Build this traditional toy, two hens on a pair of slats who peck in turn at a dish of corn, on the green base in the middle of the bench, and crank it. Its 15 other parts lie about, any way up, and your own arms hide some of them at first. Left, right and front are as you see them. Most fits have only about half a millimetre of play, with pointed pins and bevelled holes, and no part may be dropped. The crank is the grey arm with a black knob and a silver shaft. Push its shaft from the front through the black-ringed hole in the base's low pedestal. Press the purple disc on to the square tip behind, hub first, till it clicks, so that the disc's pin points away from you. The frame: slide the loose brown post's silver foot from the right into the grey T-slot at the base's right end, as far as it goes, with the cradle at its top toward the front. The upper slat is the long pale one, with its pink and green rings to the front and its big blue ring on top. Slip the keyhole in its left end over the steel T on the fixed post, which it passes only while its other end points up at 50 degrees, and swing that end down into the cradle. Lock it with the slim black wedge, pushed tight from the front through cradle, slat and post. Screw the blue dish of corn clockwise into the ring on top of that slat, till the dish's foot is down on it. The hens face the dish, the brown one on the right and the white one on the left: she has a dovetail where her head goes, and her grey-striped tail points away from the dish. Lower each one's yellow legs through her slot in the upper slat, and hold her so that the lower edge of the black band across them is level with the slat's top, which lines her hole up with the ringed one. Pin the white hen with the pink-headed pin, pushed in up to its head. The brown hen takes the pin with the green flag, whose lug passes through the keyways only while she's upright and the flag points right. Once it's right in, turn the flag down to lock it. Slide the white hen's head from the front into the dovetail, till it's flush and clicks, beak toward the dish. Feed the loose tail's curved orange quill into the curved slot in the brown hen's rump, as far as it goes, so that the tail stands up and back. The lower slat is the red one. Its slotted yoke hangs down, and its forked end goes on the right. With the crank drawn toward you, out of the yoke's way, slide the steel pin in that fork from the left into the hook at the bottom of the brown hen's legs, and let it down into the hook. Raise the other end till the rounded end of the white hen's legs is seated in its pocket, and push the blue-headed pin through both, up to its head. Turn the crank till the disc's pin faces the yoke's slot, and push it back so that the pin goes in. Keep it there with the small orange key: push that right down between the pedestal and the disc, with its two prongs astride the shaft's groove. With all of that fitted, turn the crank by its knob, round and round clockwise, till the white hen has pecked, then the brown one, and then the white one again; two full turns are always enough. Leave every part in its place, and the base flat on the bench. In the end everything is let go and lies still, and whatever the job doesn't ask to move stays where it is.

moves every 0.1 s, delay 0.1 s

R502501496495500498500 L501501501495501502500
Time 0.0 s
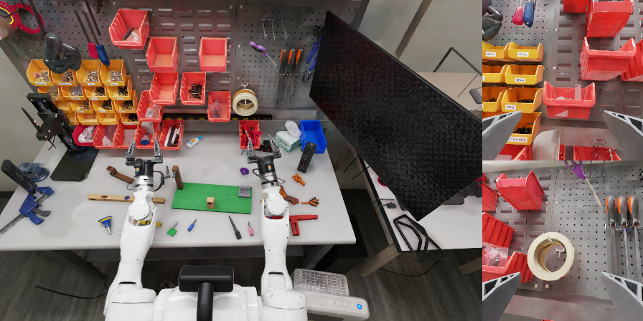C552 R526696436478453586598491520080e541754296 L404699431492462592600496508079e405750286

R505503491491500496500 L502502503490502503500
R508500485488500494500 L502499502486503504500
R509502483485500493500 L503499502484503505500
R510499481485500493500 L504494499484504506500
R510500481484500493500 L505495498483504506500
